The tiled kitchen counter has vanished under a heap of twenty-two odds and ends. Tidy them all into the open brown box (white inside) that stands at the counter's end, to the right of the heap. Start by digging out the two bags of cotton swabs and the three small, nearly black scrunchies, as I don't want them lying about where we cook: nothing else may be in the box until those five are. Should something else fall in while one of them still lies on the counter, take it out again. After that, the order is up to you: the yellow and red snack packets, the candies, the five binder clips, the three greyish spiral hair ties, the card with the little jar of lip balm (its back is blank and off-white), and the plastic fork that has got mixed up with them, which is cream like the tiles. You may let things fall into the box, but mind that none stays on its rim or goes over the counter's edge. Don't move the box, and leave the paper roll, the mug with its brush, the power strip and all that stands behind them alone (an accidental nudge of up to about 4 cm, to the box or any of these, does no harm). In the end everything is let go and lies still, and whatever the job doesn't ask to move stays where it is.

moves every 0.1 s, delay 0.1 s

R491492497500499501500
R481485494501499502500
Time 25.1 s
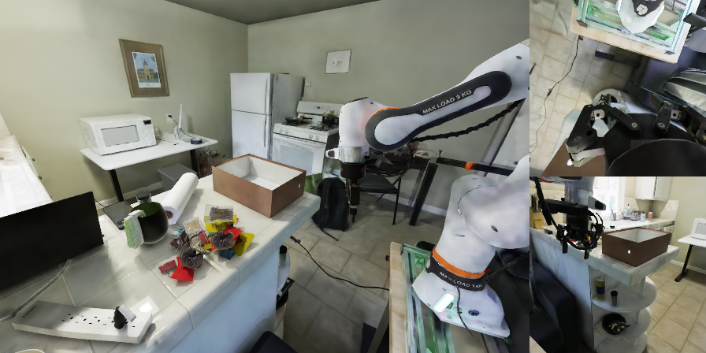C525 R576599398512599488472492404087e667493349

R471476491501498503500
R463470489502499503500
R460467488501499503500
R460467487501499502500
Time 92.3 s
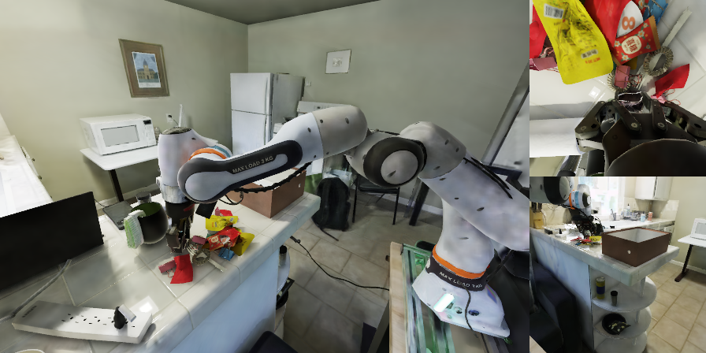C525 R441616373491600501495500400055e567539367

R504458499
R507443500500501500490
R507433502500501501490
R509430505
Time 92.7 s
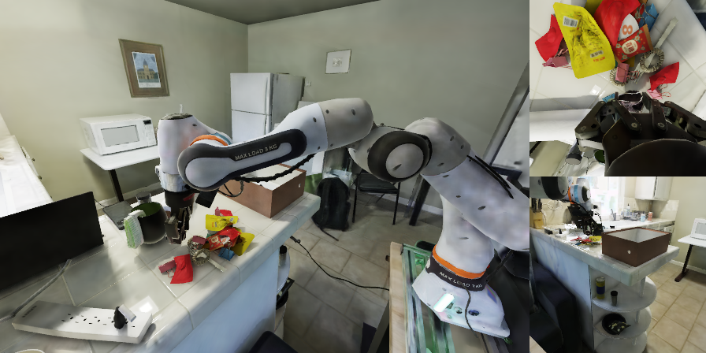C525 R441606373489599502495501400055e569535367

R511431509499500501490
R510443509e510483503
R509455508499500500490
R507473503
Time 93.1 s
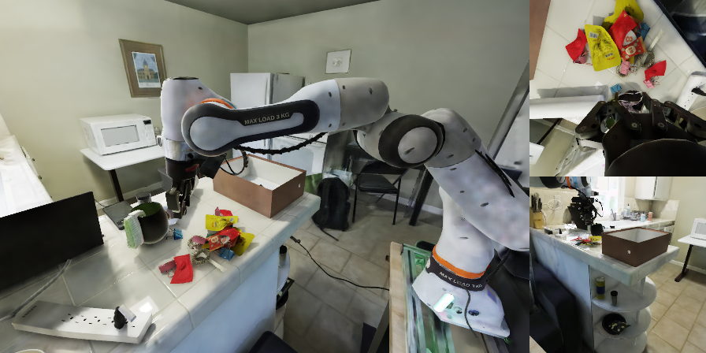C525 R443587377486599503495502400055e573528368

R504486498
R502494496
R502497495
R501497495
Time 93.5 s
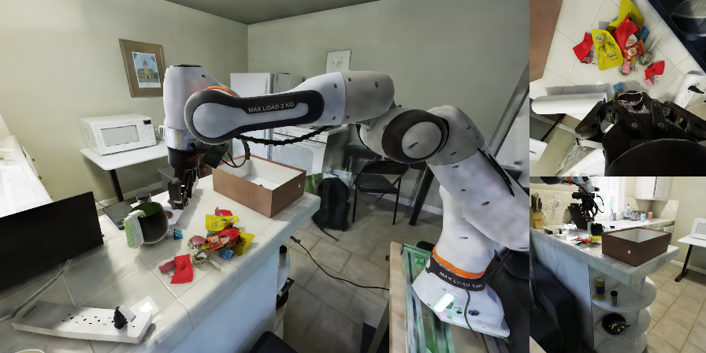C525 R444582378485599503495502400055e574526368

R501497495
R499496495
R497496496
R495497497
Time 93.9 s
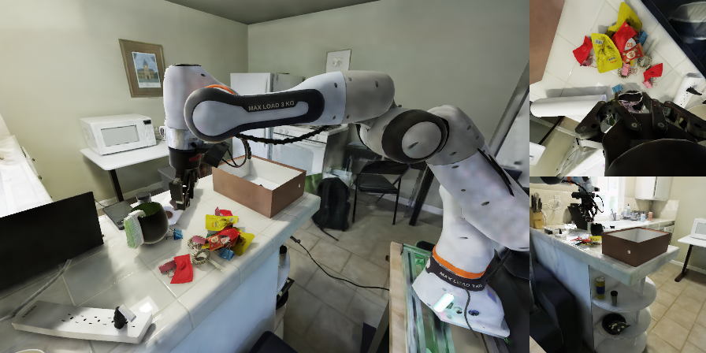C525 R446582377488599502495501400055e574526368

R495499499
R495501500
R497501501
R498501501
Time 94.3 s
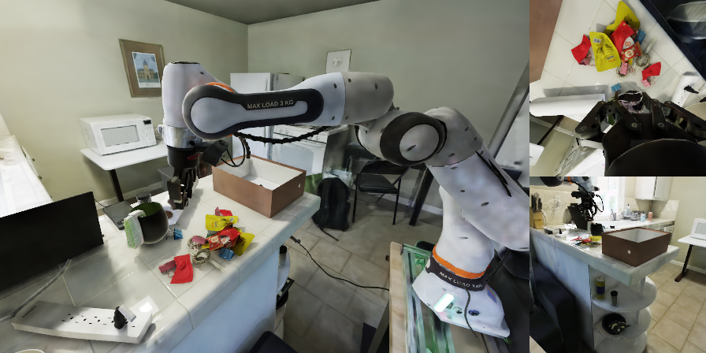C525 R445581377487599501495500400055e573527368

hold
hold
R501499501
R502499501
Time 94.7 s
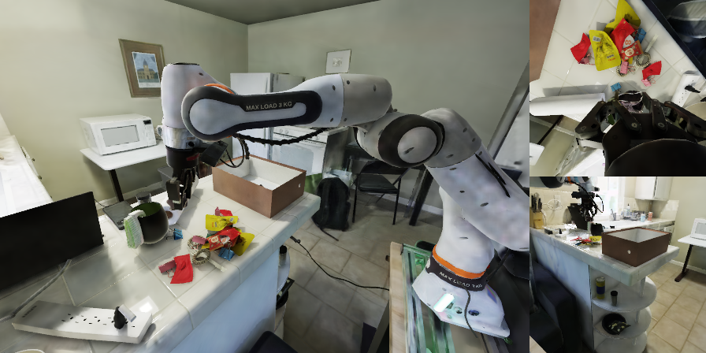C525 R444582377487599501495501400055e573528368

hold
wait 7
R511498509
R520497518500499499490
R529495527
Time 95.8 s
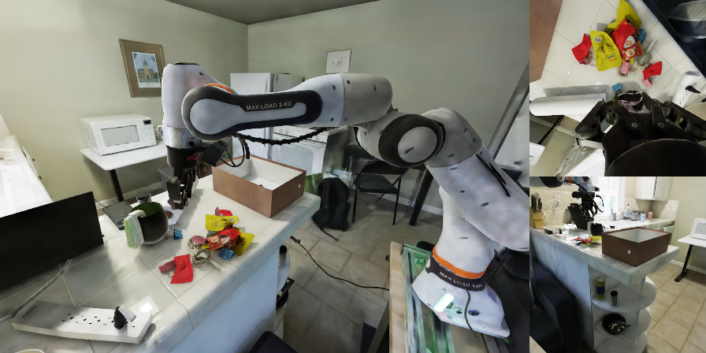C525 R444582377487599502495501400055e573528368

R535493533499498499490
R528495525
R530496524
R530497524500497500490
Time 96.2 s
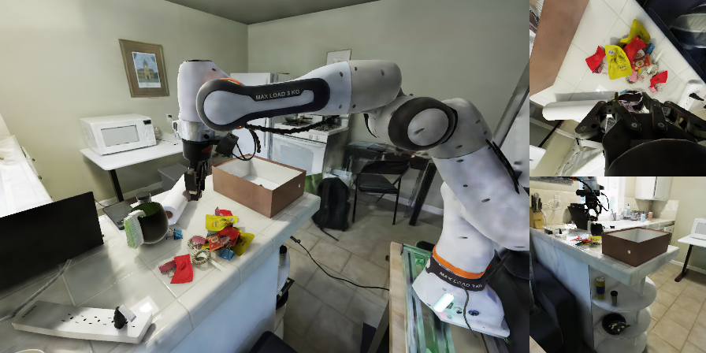C525 R453580387490600501496501400055e579519371

R523499517
R526498520
R528497523499497501490
R522498518
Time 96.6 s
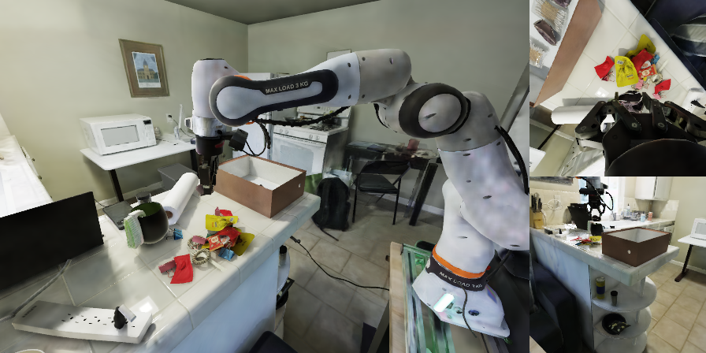C525 R461579394492600501498501400055e585513373

R524497522499497501490
R526496524500497501490
R520498517
R522497520500498501490
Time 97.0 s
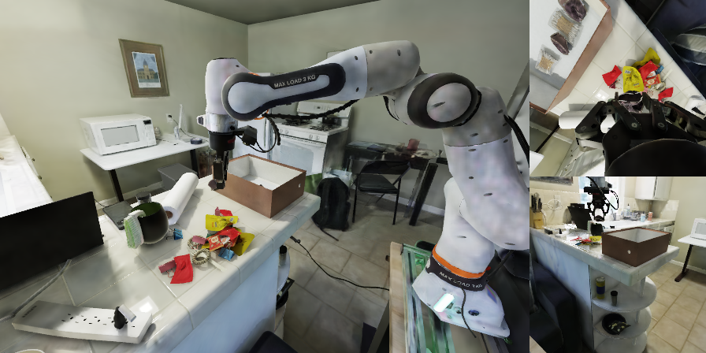C525 R469578401494600500500500400055e590509374

R525496523500497501490
R519497518
R522497521500497501490
R525497524500497500490
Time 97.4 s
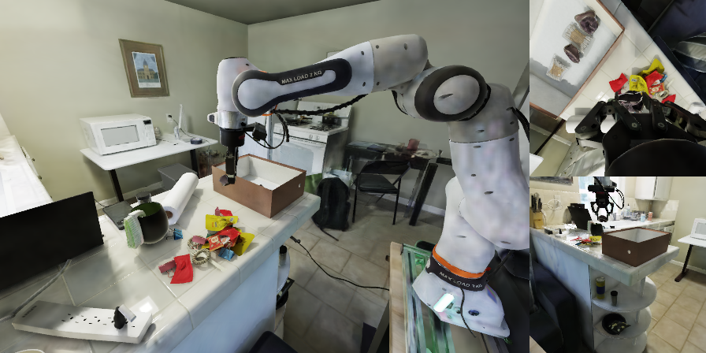C525 R475577407496600500502500400055e595506375

R519498517
R522499520500498501490
R526500523501497500490
R520500517
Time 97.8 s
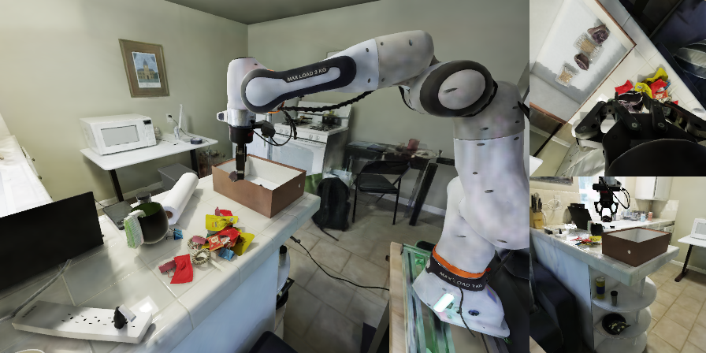C525 R483576415498600500504500400055e599503376

R523500521501497501490
R525501523501497501490
R518501518
R521502521500497501490
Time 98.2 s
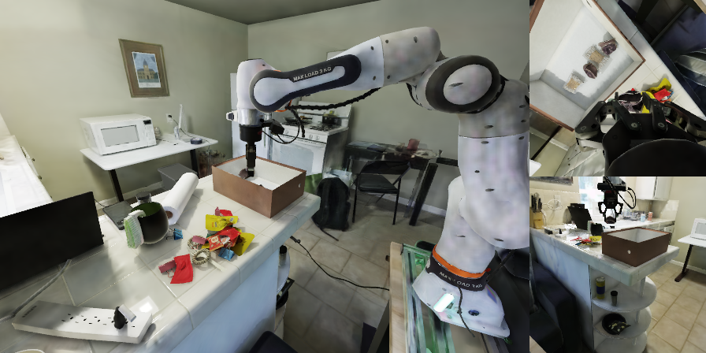C525 R491577422500600500507500400055e603501377

R522503524500497501490
R516503518
R519504521501498501490
R522505524501497501490
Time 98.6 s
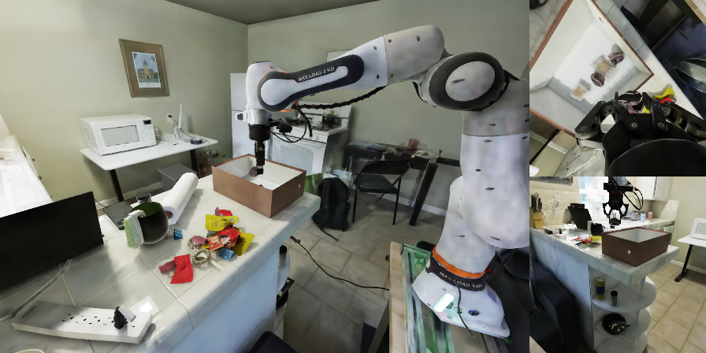C525 R498578429502600499508499400055e606499378

R515504518502497502490
R515504518502498502533
R514505518502498502533
R508502513502498503533
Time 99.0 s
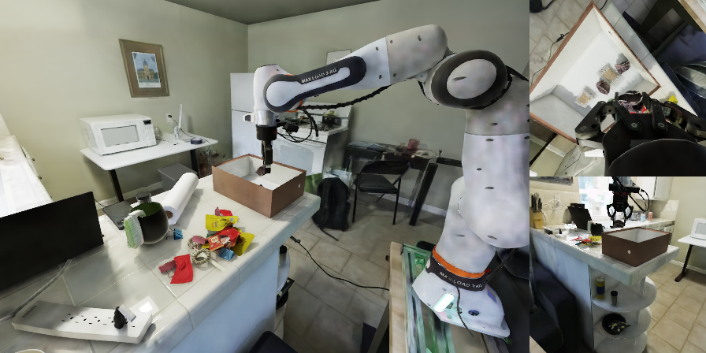C525 R505579434504600498510498400059e609498379

R503499509502498503525
R492497496502498503516
R483497486502498503507
R474499475502497503500
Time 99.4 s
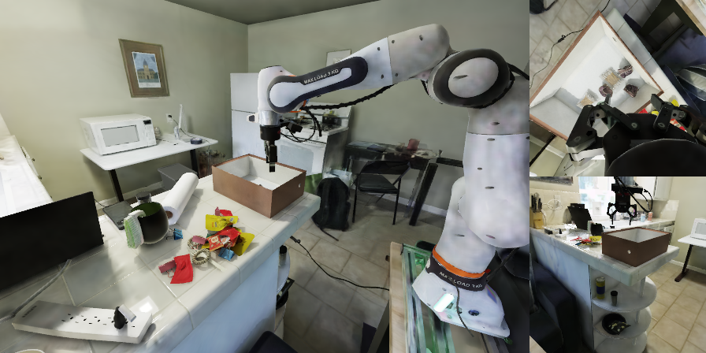C525 R508580437504600498511498401088e610497378

R467499468502497503500
R463500465502497503500
R460501466502497503500
R458503468502497503500
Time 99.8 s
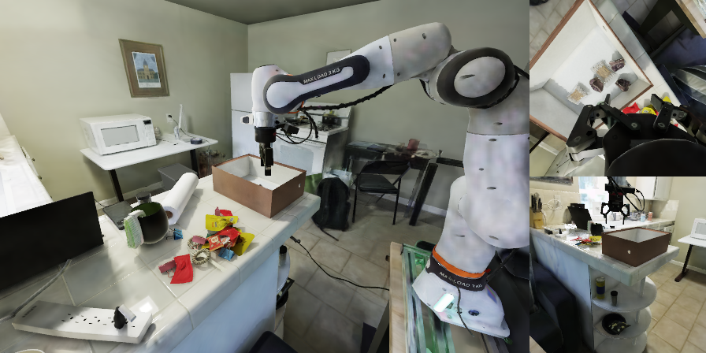C525 R503579426504600498516498401088e609497377

R456505470502498503500
R454508472502498502500
R453510472503498502500
R453512473503498502500
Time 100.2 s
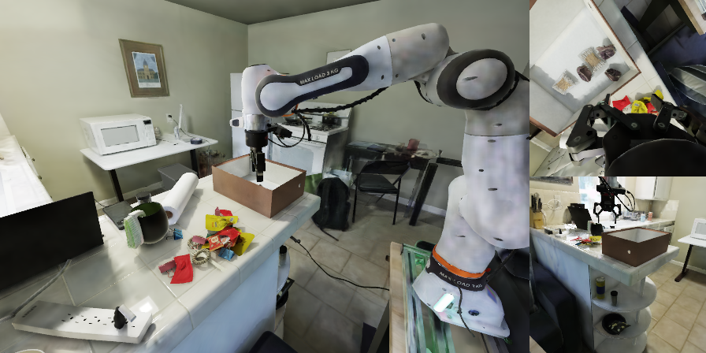C525 R495580415503600498520497402088e605499375

R454514473503497502500
R455516474503497502500
R456517476503498502500
R463514485503499503500
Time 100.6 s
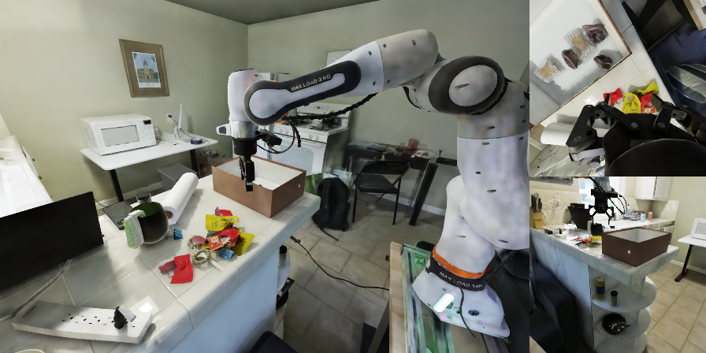C525 R486584405504600497525497403088e600502375

R466513488503499503500
R468512490503500503500
R469511490503500503500
R470510491503500503500
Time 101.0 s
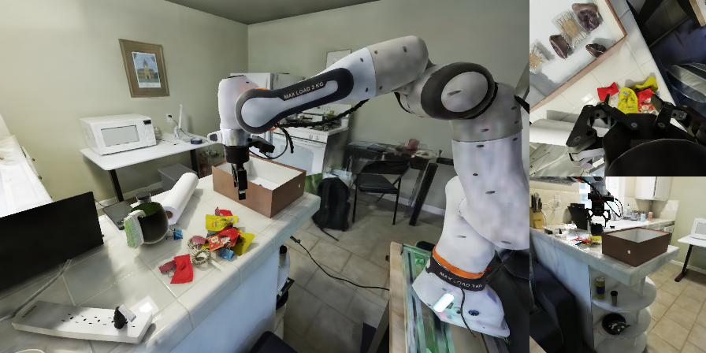C525 R481588400504600497527496404088e596505374

R474507494503501503500
R476506496503501503500
R477506497503501503500
R477506497503501503500
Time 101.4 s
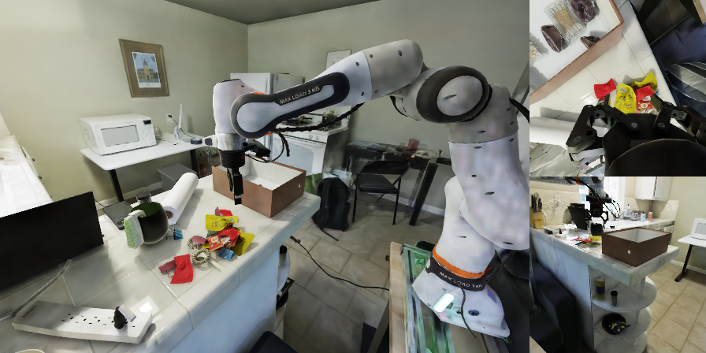C525 R479590397504600497528496404088e593506374

R476507496503501503500
R476507496503501503500
R476507496503501503500
R478505497503501503500
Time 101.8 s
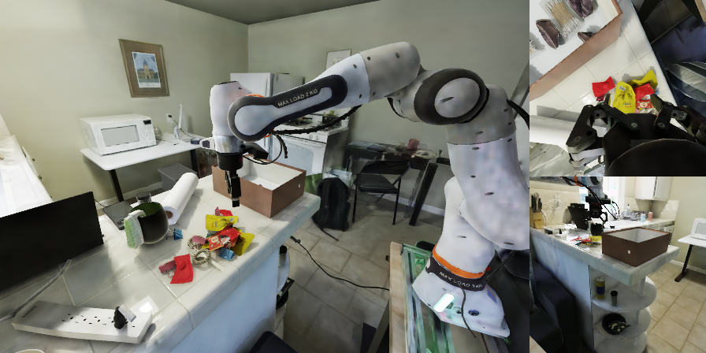C525 R477592395504600498529497404088e592507374

R480504499503501503500
R481503501503501503500
R482502502503502503500
R483502502503502503500
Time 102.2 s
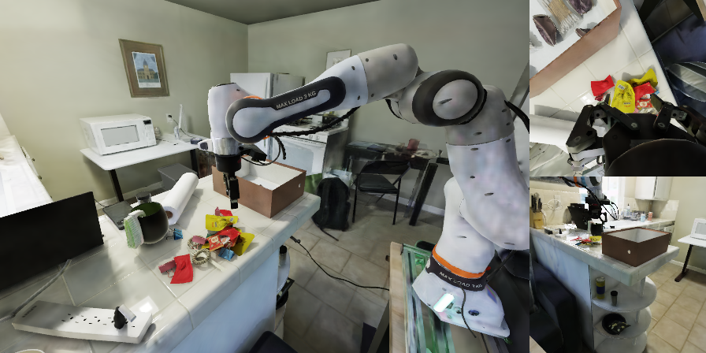C525 R476593395504600498529497404088e591508374

R483502502503502503500
R485502501502501502500
R490502501
R494501501
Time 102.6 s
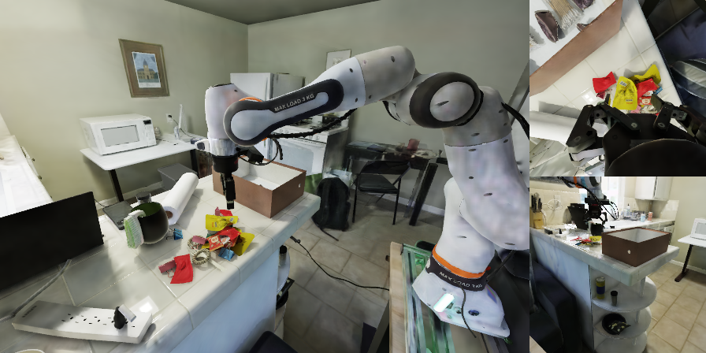C525 R473593395502600500528500404088e590509374

R498500502
hold
R502498501
R502499500
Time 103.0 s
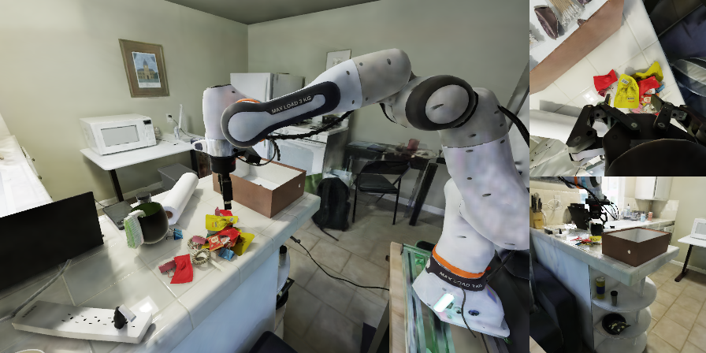C525 R471593395501600500528500404088e588510374

R503499499
R503500499
R503500499
R503500499
R503500499
R503500500
R503500500
R503500500
R503500500
R503500500
R503500500
R503500500
R503499500
R502499500
R502498500
R502498500
R500511498497499499495
R498523496493499498495
R497534495491498498500
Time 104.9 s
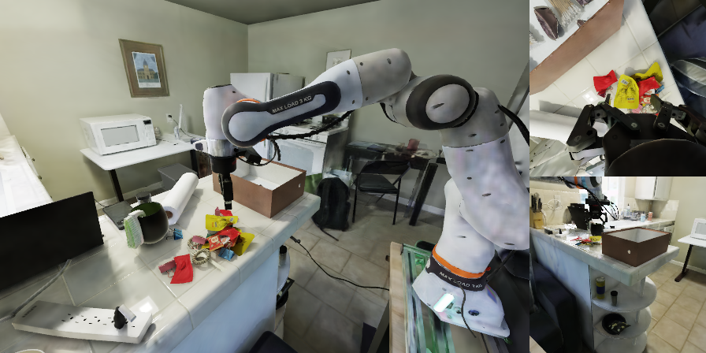C525 R472594395502600500528499404084e588510374

R493539495491499498500
R490538495492499499500
R488533495494499500500
R486527495495499502500
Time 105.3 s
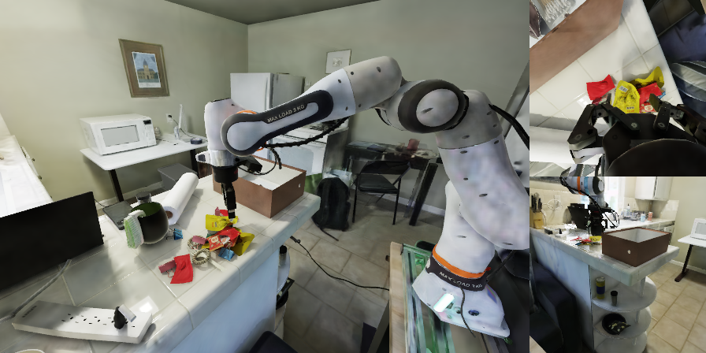C525 R474603395507600494529492404083e586513376

R486521495497500503500
R486518495497500503500
R487515496497500503500
R488514496497500503500
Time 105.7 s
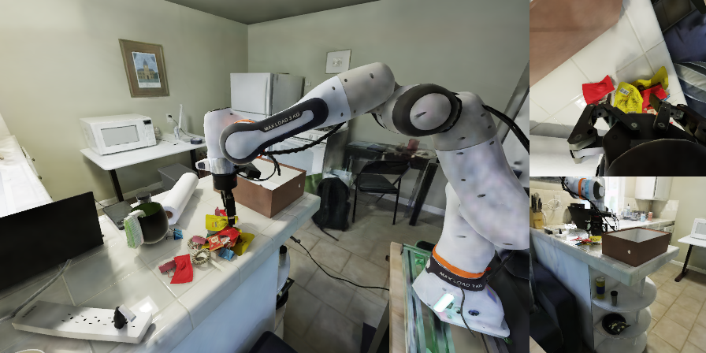C525 R474608394507599493529491405083e585515377

R488515497498500503500
R489516496498500503500
R489514497498500503500
R489512497498500503460
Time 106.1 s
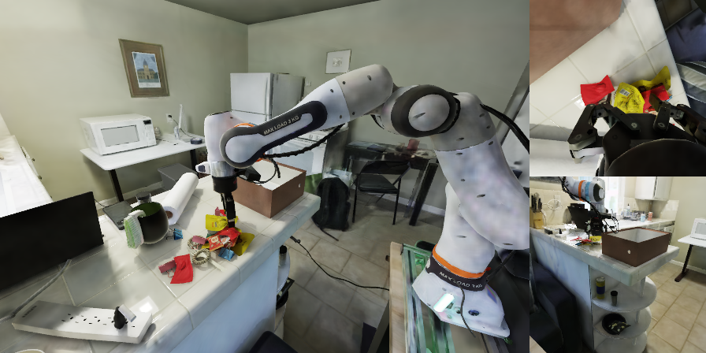C525 R473611394507599493529491405083e584515377

R488510497498500503460
R488508497498500503460
R489508497498500503460
R489508498498501503460
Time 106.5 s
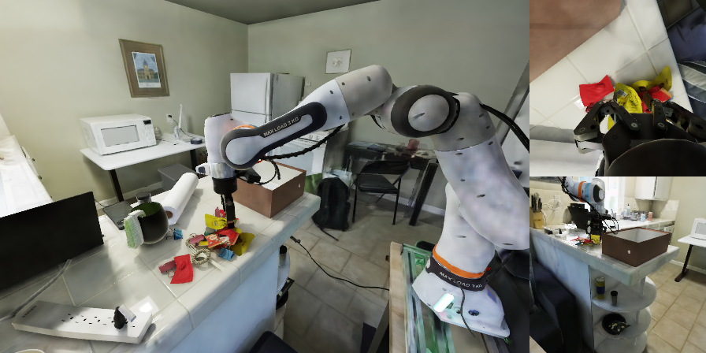C525 R473611394507599492529491405055e584515377

R489508498498501502460
R491508498498500502460
R493509497498500501468
R494511496498500500478
